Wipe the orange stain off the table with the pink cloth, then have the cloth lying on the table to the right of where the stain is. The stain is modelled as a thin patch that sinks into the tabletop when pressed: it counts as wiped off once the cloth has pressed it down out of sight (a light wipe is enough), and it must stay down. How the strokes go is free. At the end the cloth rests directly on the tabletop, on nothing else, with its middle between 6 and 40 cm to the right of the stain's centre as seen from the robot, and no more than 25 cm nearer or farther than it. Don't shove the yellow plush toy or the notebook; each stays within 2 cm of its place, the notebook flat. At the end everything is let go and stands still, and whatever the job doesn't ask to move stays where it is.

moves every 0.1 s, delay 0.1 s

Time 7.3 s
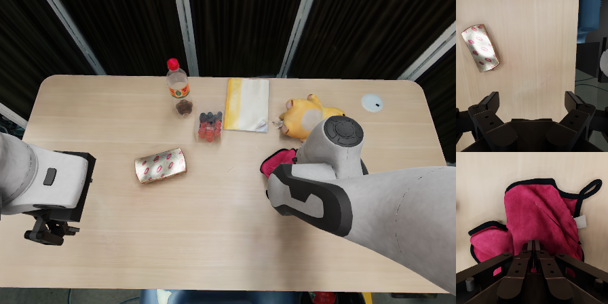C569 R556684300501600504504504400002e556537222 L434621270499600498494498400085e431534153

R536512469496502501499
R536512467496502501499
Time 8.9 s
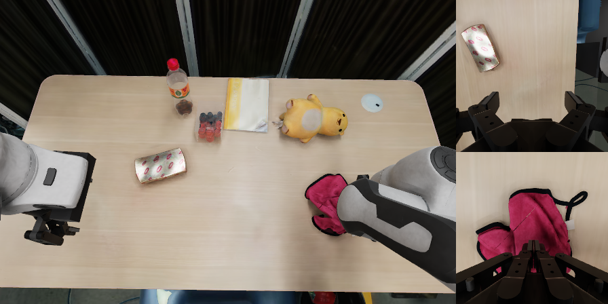C569 R590670279500600500505500400005e563529199 L434621270499600498494498400085e431534153

R498431493500503500540
R499457493500503500540
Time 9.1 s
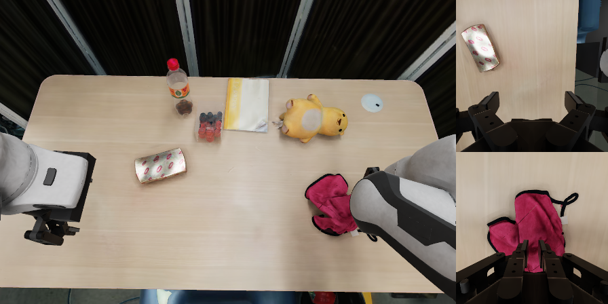C569 R590661279500600501506501400019e562527191 L434621270499600498494498400085e431534153

R499481492498504500540
R500495492497503500540
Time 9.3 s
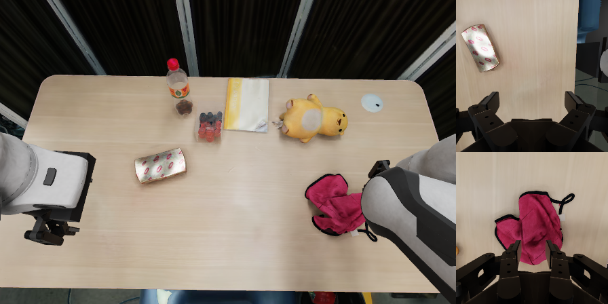C569 R590653279500600503506503400038e561527184 L434621270499600498494498400085e431534153

R500500493497503500540
R500499494497503500533
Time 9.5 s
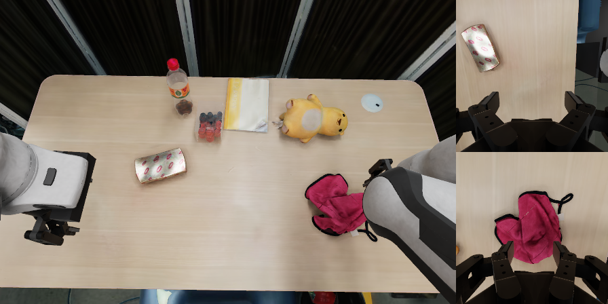C569 R590653279499600502506502400062e560527183 L434621270499600498494498400085e431534153

R500499495497503500523
R500498496498503500514
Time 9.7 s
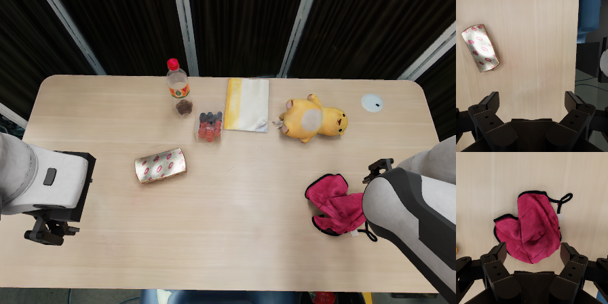C569 R590653278499600502506502400076e560527183 L434621270499600498494498400085e431534153

R501498496498503500500
R501498496498503500500
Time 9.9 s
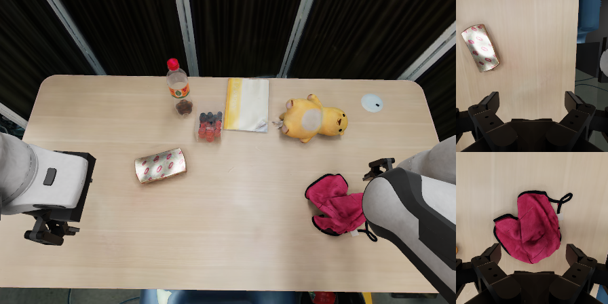C569 R590653278499600502506502400085e560527183 L434621270499600498494498400085e431534153

R501498496498503500500
R501498496498503500500
R501498496498503500500
R500498496498503500500
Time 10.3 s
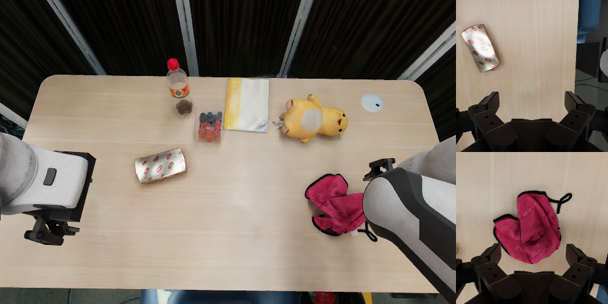C569 R590653278499600502505502400085e560527183 L434621270499600498494498400085e431534153

R499498498
R499497500
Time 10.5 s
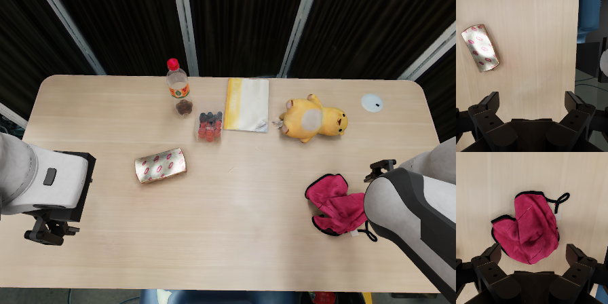C569 R590654277499600501503501400085e560527183 L434621270499600498494498400085e431534153

R498497501
R499497501
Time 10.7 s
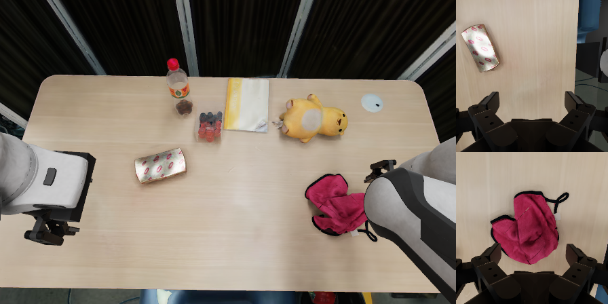C569 R590654277499600501503501400085e560527183 L434621270499600498494498400085e431534153

R499497501
R499497501
R499497501
R499497501
R499497501
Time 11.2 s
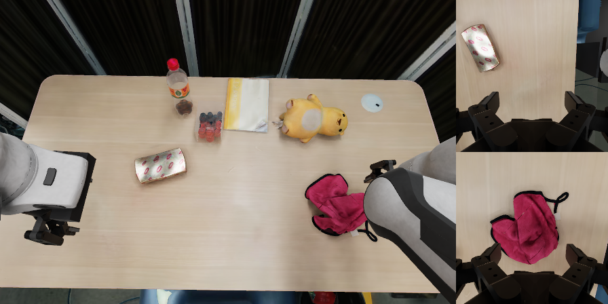C569 R590654277499600501503501400085e560527183 L434621270499600498494498400085e431534153

R500497501
R500497501
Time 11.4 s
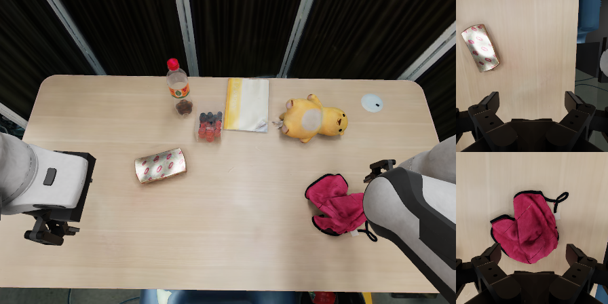C569 R590653277499600500503500400085e560527183 L434621270499600498494498400085e431534153

hold
hold
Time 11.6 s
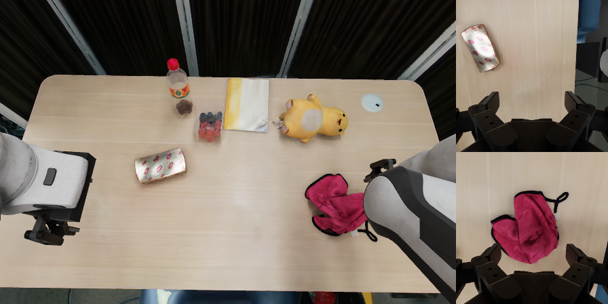C569 R590653277499600500503500400085e560527183 L434621270499600498494498400085e431534153

hold
hold
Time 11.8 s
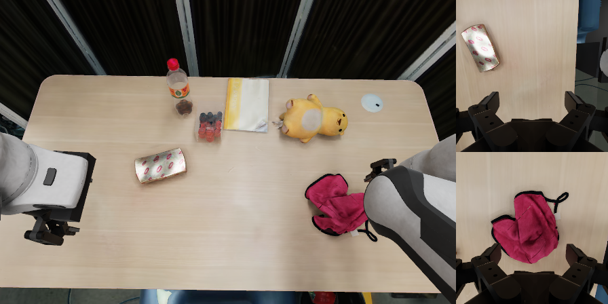C569 R590653278499600500503500400085e560527183 L434621270499600498494498400085e431534153

hold
hold
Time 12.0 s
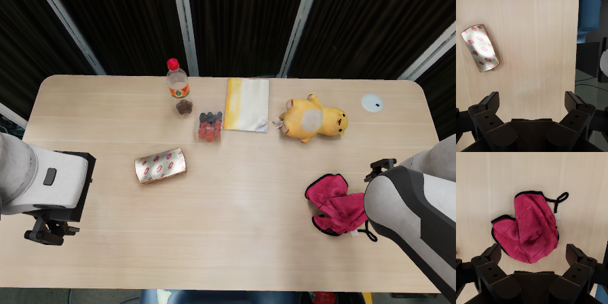C569 R590653278499600500503500400085e560527183 L434621270499600498494498400085e431534153

done
